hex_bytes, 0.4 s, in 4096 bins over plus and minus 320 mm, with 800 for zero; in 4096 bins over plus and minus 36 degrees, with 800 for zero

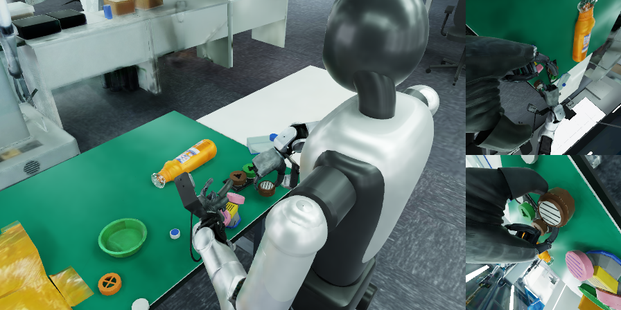R 128 830 974, -4 100 2, -94 -3 -34, 57, tips 45 110 112, 39 158 138, 23 110 67, 1 114 69, -21 114 67. L -46 671 810, 55 -43 71, 30 -69 -66, 96, tips 58 -62 138, 79 -167 139, 47 -101 73, 25 -111 71, 5 -114 70. Camera 886, 0 58 81, 100 0 0

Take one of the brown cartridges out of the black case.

80F7FB88C7FF8088017E4800800800800800800800800800800800800800800800800800800800800800000800800800800800800800800800800800800800800800
